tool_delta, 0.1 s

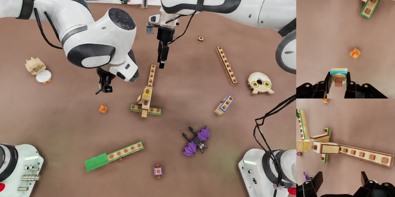R 83 671 447, -11 79 -60, -3 60 80, 78. L -169 615 300, -33 94 -4, 24 4 -97, 31. Camera 790, 3 93 37, 100 -3 0

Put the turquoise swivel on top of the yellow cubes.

R500500500500500500501 L577525455504498522469
